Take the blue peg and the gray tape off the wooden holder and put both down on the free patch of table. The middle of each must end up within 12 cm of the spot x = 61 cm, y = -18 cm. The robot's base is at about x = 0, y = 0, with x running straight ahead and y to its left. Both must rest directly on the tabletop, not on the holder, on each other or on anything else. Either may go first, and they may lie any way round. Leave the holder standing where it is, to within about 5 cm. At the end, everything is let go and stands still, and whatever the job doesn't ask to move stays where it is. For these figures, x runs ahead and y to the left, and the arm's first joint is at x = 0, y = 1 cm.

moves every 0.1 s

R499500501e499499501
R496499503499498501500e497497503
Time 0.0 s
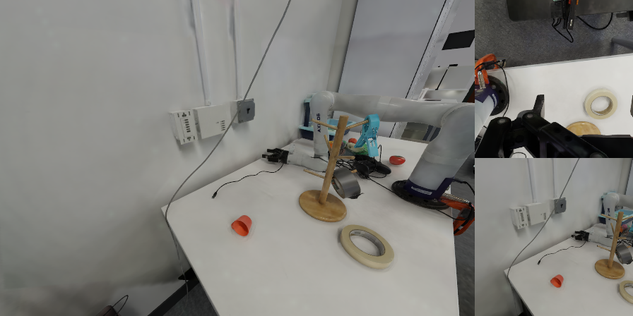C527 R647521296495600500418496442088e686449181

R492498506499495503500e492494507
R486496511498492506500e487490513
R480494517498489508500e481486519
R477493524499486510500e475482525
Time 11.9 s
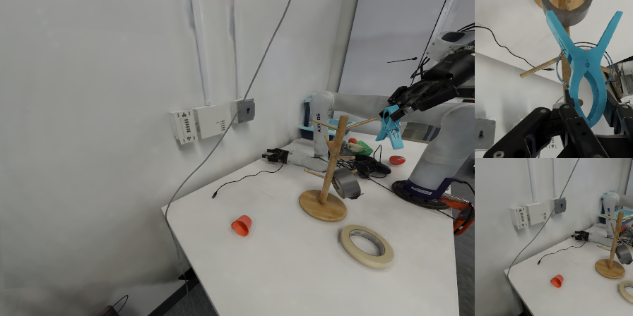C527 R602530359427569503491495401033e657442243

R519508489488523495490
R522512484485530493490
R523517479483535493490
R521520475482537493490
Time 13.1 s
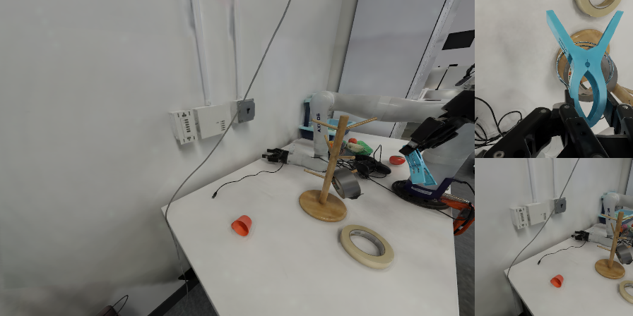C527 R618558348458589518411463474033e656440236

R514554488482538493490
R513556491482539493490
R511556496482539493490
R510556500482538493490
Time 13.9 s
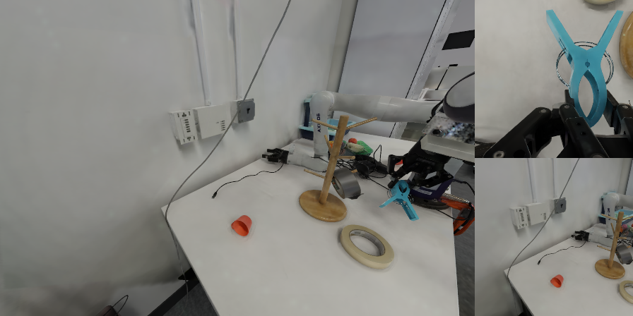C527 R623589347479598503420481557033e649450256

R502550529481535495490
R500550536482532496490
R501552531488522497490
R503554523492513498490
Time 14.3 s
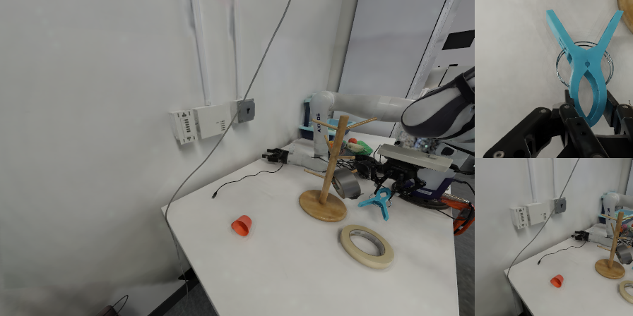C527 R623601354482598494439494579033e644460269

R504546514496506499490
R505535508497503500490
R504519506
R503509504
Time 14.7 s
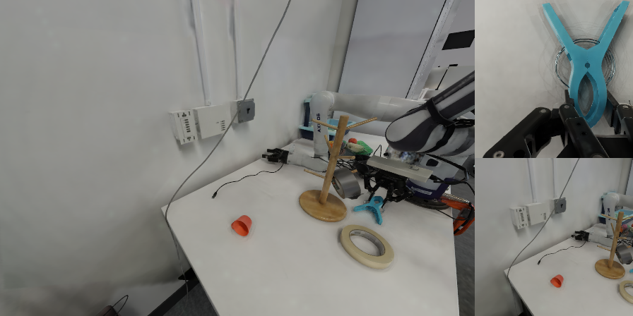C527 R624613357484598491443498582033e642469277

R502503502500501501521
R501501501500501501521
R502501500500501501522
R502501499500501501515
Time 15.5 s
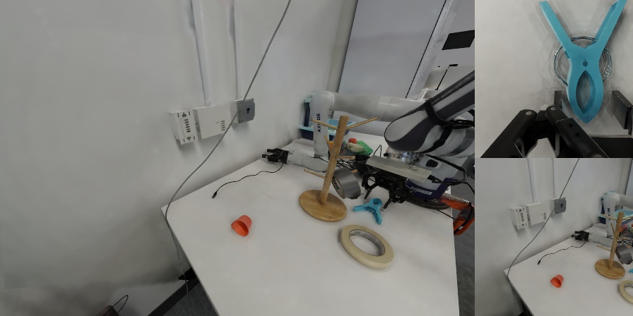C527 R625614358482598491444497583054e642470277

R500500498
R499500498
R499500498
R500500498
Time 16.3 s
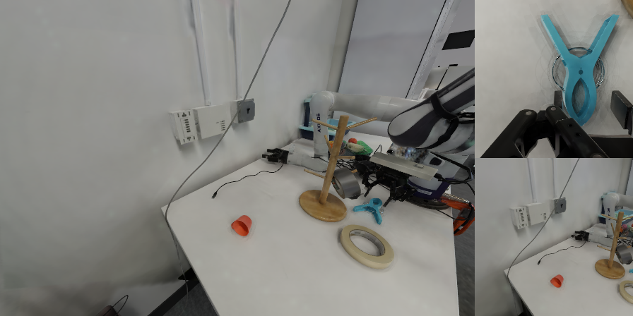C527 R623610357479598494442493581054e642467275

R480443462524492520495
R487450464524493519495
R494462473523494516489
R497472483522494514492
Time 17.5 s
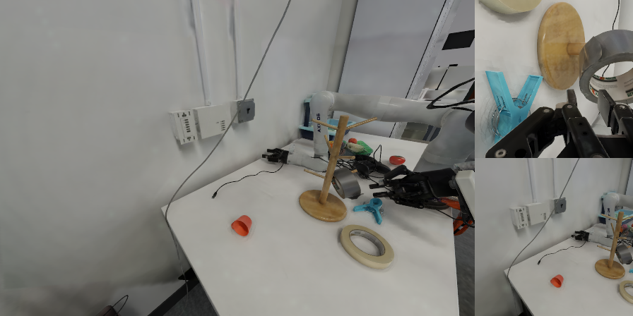C527 R607591350429552548460415534028e660454265

R499498494513499506500
R501497495507499503500
R502497496503500502500
R501496497
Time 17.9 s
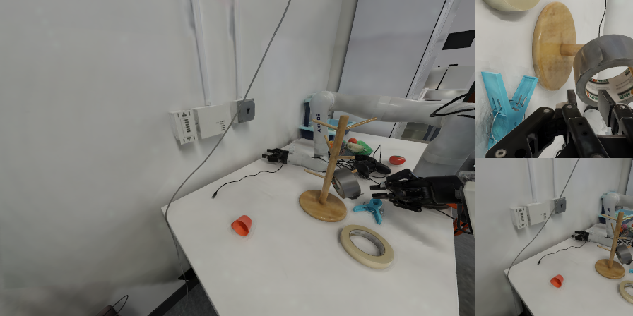C527 R606591350427545551463411526028e662455266

R502497497
R502498496
R502498496
R502498497
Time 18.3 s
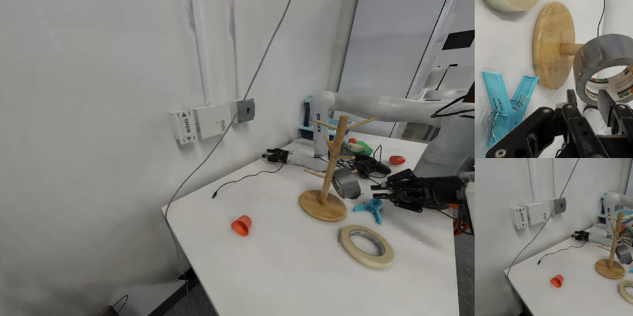C527 R607591349427544552464410526028e662455266

R500498498
R499497498
R498497499
R499497499
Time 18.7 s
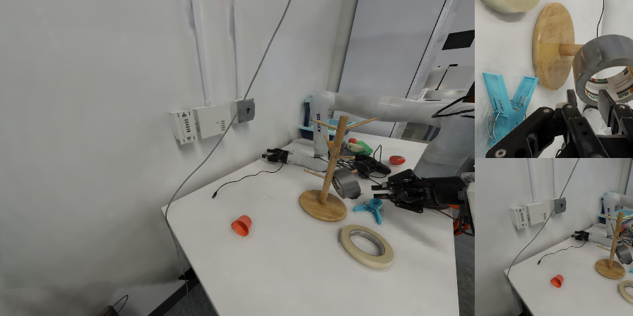C527 R607590349427544552464410526028e662455266

hold
hold
hold
hold
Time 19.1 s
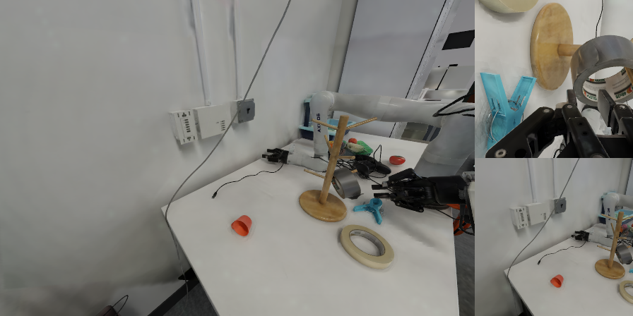C527 R607590349427544552464410525028e662455266

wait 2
R489507508499498499507
R480512515498497499507
R474515520498496498505
R472520522497497498500
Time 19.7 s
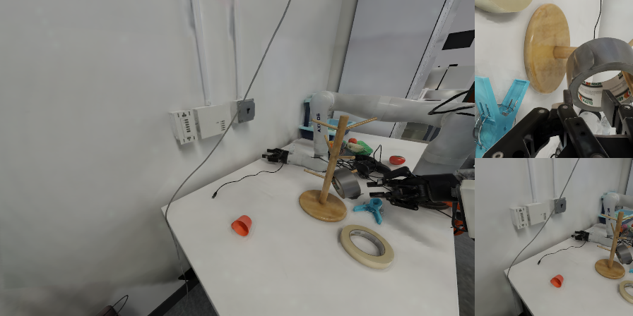C527 R603589351426543551464410524036e661456267

R474523520497498498500
R478524518497499499500
R482523516497500499500
R486521515497500499500
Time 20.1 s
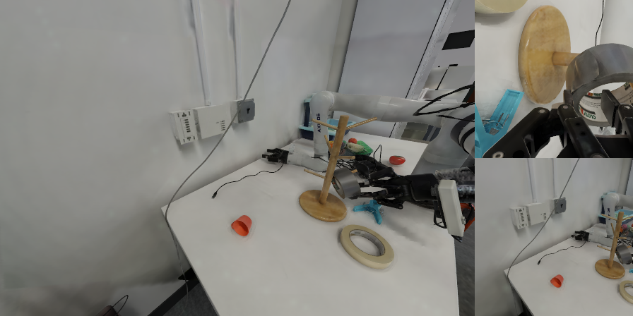C527 R597592354424544549463410523035e660459271

R489518513497501498500
R490517512
R490516512
R489516512
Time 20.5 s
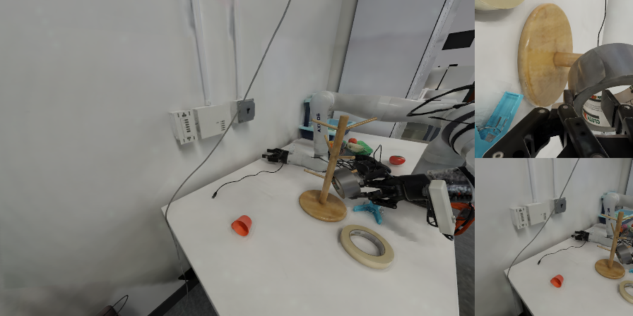C527 R595594356424544548462410523035e659461273

R489517512
R490516510
R493515508
R495514507
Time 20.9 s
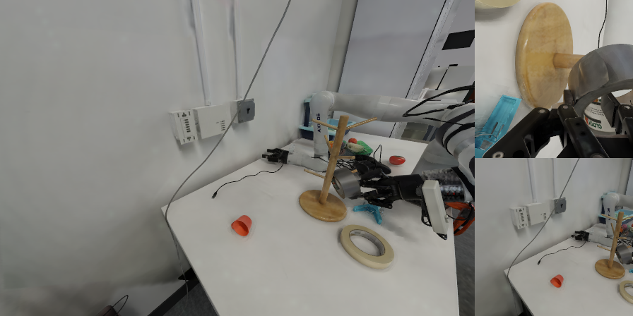C527 R593595357424544548462410524035e658462274

R496513507
R496512506
R496512506
R496510505
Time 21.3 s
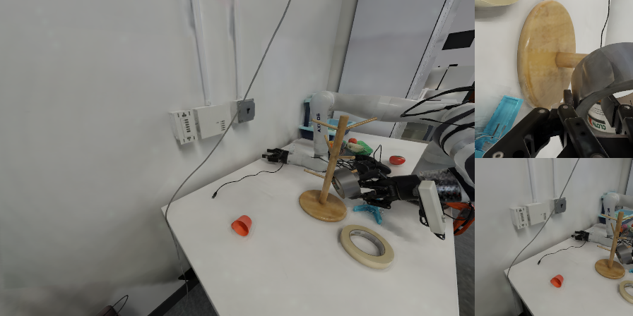C527 R593596358425545548462411525035e658463275

R497508504
R500505503
R502502502
R503500501
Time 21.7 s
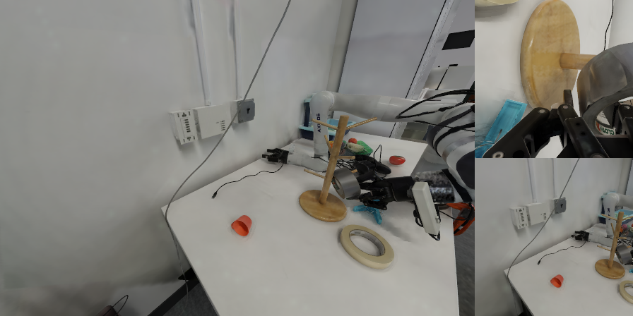C527 R592598359426546548462411526035e657465276

R502498500
R501498499
R500498498
R500498498
R500497498
R500497499
R500497499
R501497499
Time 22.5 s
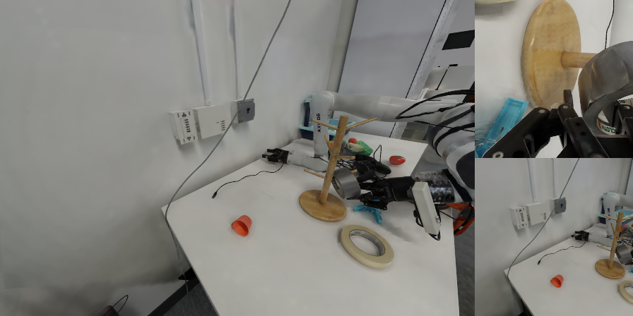C527 R592599359426547548461412526035e657465276

R501497499501500501465
R501497500501500501465
R501491499501500501468
R502484499500499501478
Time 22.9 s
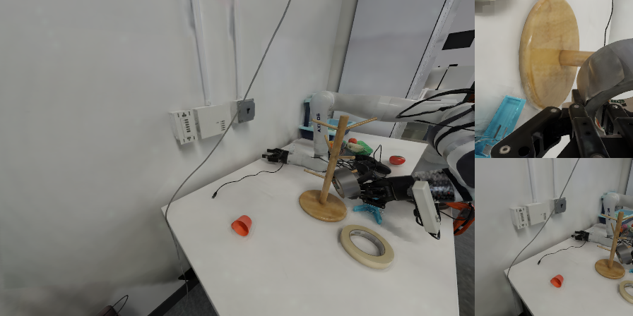C527 R593598359426546549462411526017e657464276

R504481495500499501483
R506478491500499500483
R512477489500499500483
R518477489
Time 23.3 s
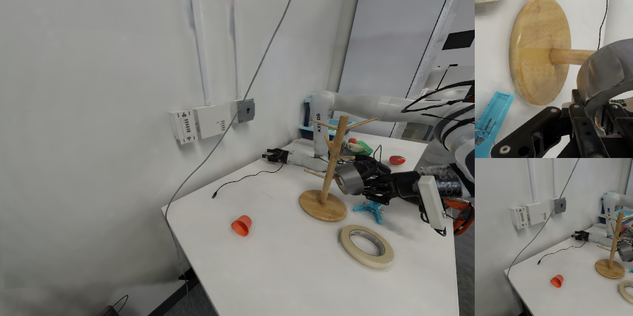C527 R594593359426546549462411526017e657461273

R527476492
R532477495
R530480496
R525483495
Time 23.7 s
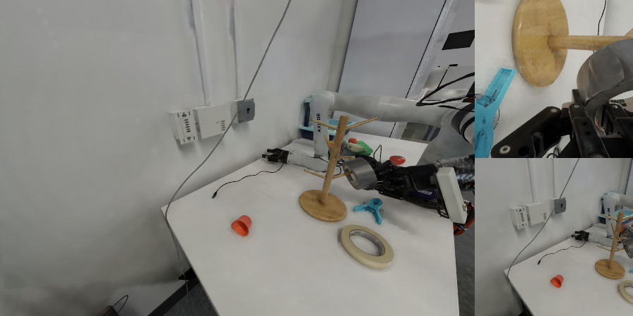C527 R603588358427548550461412527017e659457268

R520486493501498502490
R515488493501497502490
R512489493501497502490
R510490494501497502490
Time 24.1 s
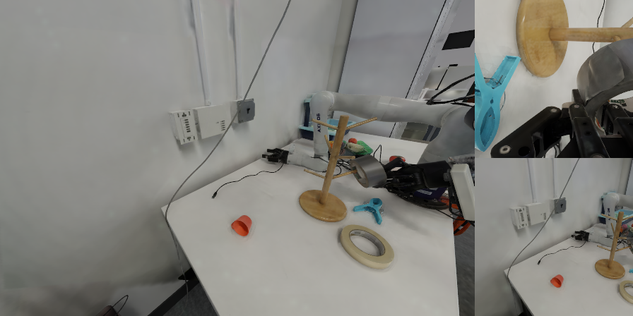C527 R608586358427548550461412527017e661455265

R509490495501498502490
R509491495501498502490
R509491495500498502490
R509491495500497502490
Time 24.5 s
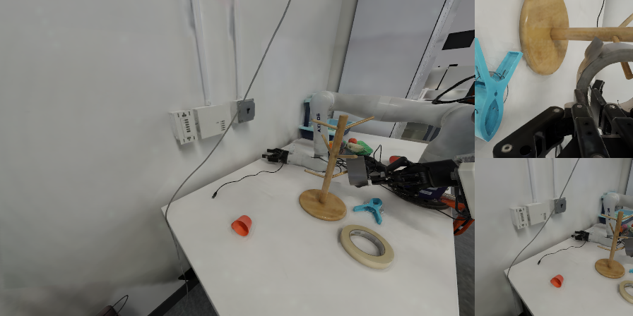C527 R611585357427548550461412527008e662454264

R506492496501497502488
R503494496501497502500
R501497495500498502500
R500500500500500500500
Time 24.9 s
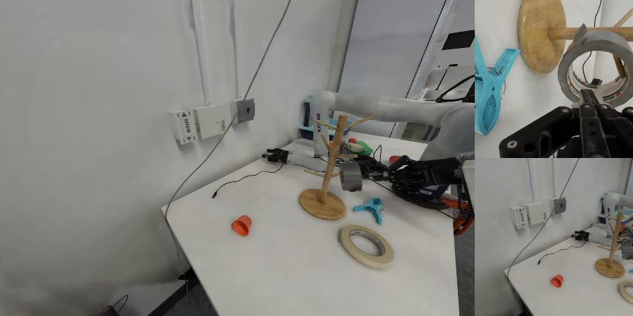C527 R612583357427547550461412527000e662453263

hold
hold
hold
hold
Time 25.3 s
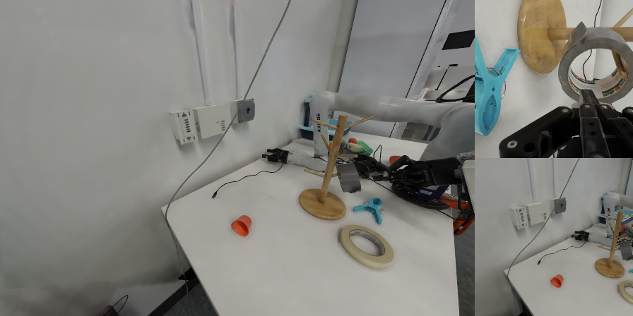C527 R612583357427547550461412527000e662453263

hold
hold
hold
hold
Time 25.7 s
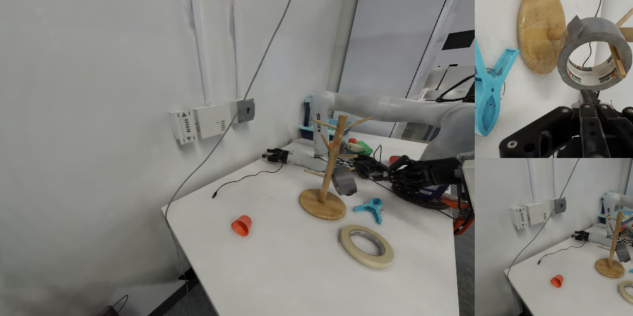C527 R611583357427547550461412527000e662453263

hold
hold
hold
hold
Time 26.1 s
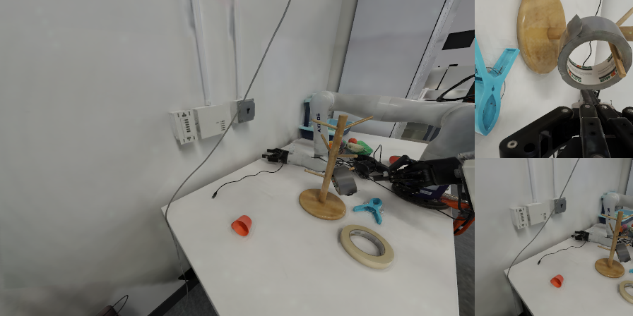C527 R612583357427547550461412527000e662453263

hold
R492508501501499500538
R485515502501499500538
R476524505502496501536
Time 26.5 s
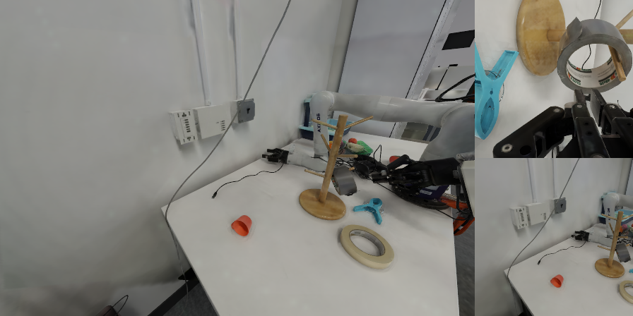C527 R610584357427547550461411526017e662454264

R470531507503493502526
R467534511503492503517
R468532514504491504507
R472527513504492504500
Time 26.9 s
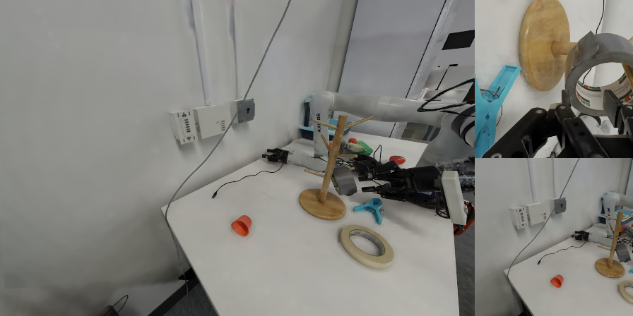C527 R603590358424545546461411522039e662459270

R476522512503493504500
R479518510503493504500
R482514509502494503500
R484512507502495503500
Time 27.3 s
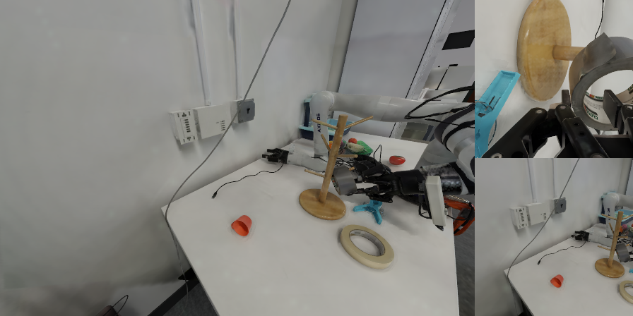C527 R597594362420542544462409518039e661465276

R485511505502495502500
R488510503502495502500
R488510502501496502500
R489510503501497502500
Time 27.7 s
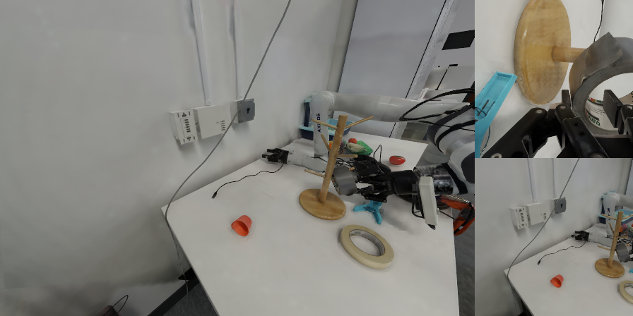C527 R595595363419541543462409516039e661467278

R488510503501497502500
R489509502501497501500
R491509501
R493508500
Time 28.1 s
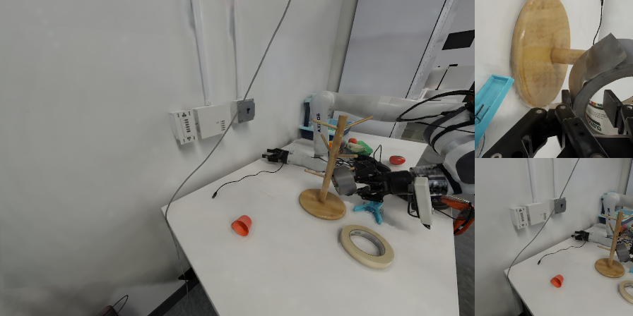C527 R593596364419540542463409516039e660468279

R495508500
R496508499
R496508499
R496507499
R498505500
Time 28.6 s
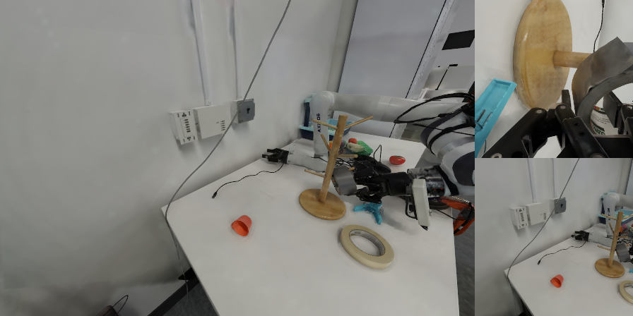C527 R592597363418540541463408515039e660469280

R499502500
hold
hold
R501498500
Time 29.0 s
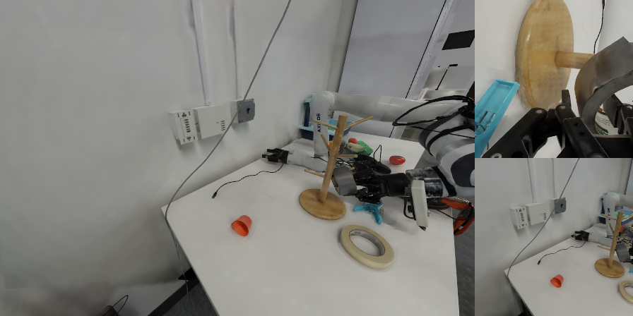C527 R592598364418540541463408514039e660470280

hold
hold
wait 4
R500499499499500500461
R500499499499500500461
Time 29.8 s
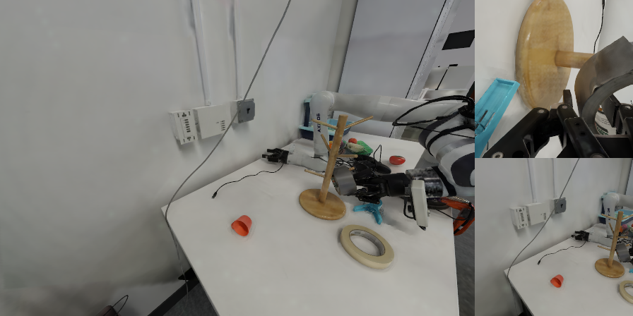C527 R592598364418540541463408514031e660470280

R500499499499500500464
R500499499499500500474
R500498499499501500483
R500498499499501500483
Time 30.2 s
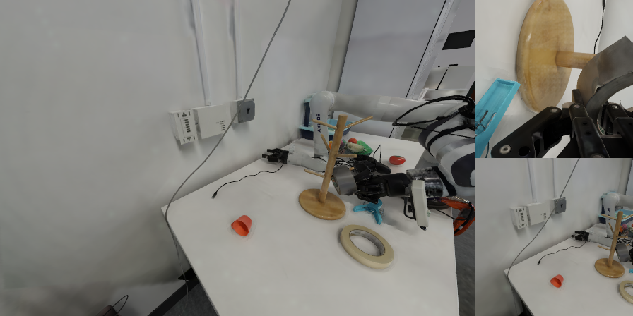C527 R592598364418540541463408514017e660470280

R500498499500501500484
hold
hold
hold
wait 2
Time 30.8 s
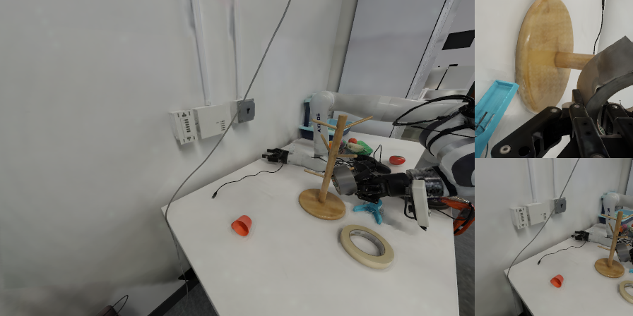C527 R592598363418540541463408515017e659469280

hold
hold
hold
hold
